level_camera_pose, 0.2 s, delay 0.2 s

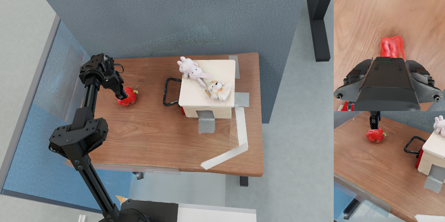R -299 686 434, 3 100 1, -31 0 95, 50. Camera 767, -20 88 44, 98 22 0
R425671359503600501469500595050

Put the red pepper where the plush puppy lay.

R419674358500600499466501594050
